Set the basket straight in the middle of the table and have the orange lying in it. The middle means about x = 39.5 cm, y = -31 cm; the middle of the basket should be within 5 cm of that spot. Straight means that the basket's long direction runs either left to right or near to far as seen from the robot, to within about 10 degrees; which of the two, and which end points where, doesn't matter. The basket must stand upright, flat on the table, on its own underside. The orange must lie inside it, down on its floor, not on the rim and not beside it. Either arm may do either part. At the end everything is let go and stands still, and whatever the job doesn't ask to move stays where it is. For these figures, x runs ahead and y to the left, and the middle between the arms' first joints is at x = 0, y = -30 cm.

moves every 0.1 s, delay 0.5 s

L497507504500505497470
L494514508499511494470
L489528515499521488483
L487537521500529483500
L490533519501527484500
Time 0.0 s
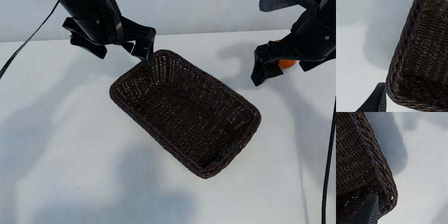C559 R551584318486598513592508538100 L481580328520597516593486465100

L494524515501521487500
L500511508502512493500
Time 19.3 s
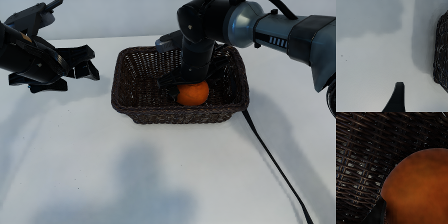C559 R513617332498600509592499540083 L456589322525590535594469512070

R500483499
R500460498504500503500
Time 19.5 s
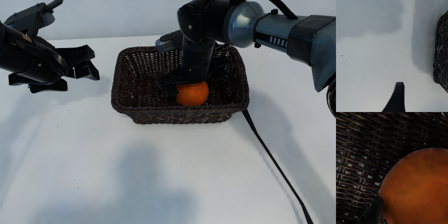C559 R513617332498600509592499540093 L456589322525590535594469512070

R500440498506500504500
R513433493507502505500
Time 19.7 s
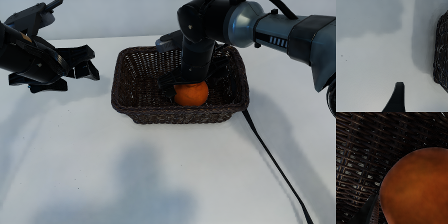C559 R513617332498600509592499540099 L456589322525590535594469512070

R526435488506503505500
R541457484504505503500
R550479481501506501500
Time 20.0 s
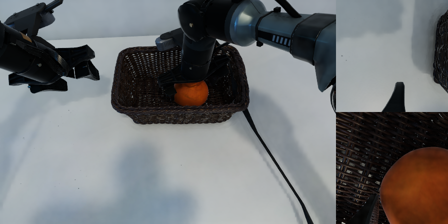C559 R513614332497599510592499540099 L456589322525590535594469512070

R541494484500505500500
R528498489
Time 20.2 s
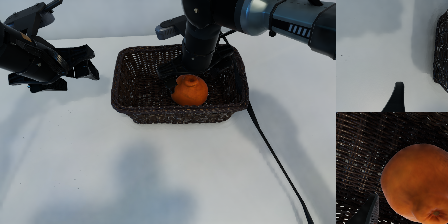C559 R513605332495599513592500539099 L456589322525590535594469512070

R512497495
R504497498
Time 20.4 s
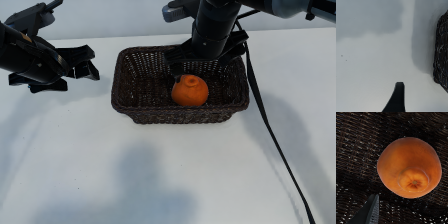C559 R518594330492598517593501537099 L456589322525590535594469512070

R499497500
R498498500
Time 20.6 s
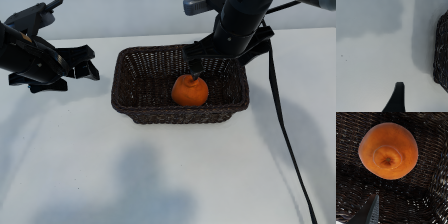C559 R527591327494598517594500534099 L456589322525590535594469512070

R498498501
R498498501
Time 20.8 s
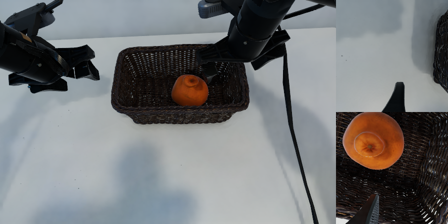C559 R531591325494598517595500532099 L456589322525590535594469512070

R498498500
R499499500
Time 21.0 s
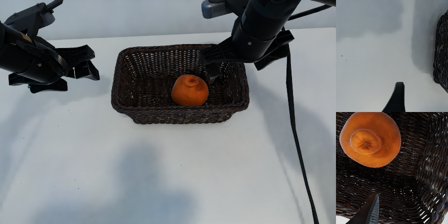C559 R532590325494598517595500532099 L456589322525590535594469512070

hold
hold
hold
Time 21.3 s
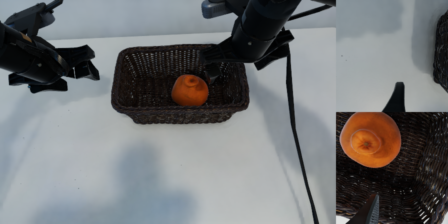C559 R532590325494598518595500532099 L456589322525590535594469512070

hold
hold
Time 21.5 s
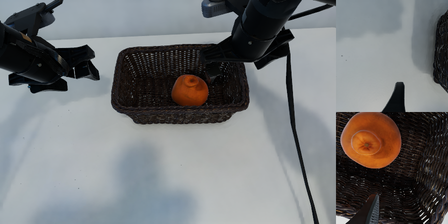C559 R532590325494598518595500532099 L456589322525590535594469512070

hold
hold
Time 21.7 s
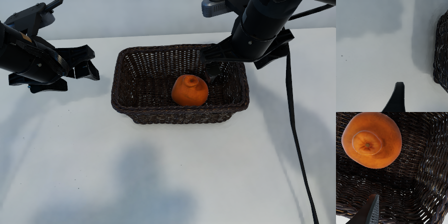C559 R532590325493598518595500532099 L456589322525590535594469512070

hold
hold
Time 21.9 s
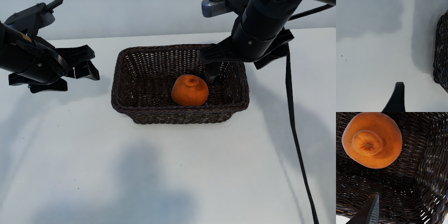C559 R532590325493598518595501532099 L456589322525590535594469512070

hold
hold
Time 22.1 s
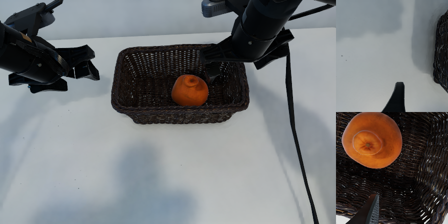C559 R532590325493598518595501532099 L456589322525590535594469512070

hold
hold
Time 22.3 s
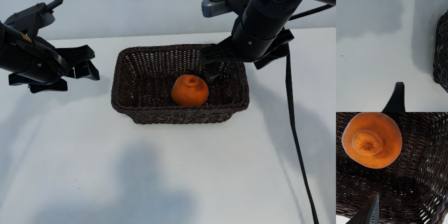C559 R532590325493598518595501532099 L456589322525590535594469512070

hold
hold
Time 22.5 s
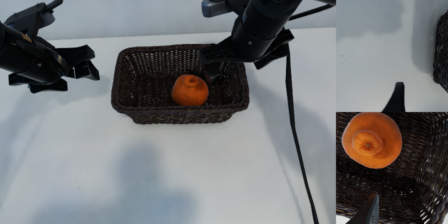C559 R532590325493598518595501532099 L456589322525590535594469512070

done
